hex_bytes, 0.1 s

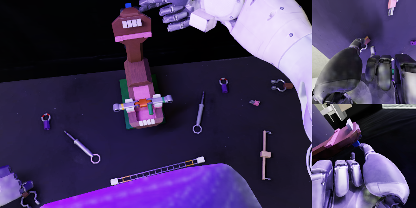R -30 467 481, -98 2 -20, 7 -91 -41, 33, tips -49 -71 195, -47 -115 200, -27 -77 97, -7 -80 92, 12 -87 82. L -390 756 87, -19 96 19, 71 0 70, 29, tips -48 73 189, -45 115 195, -27 81 96, -7 82 90, 12 88 79. Camera 798, 0 91 42, 100 0 0

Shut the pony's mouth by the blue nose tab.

800800800800800800A1C800800800800800800800800800800800800800800800800800800800800800AA2800800800800800800800800800800800800800800800
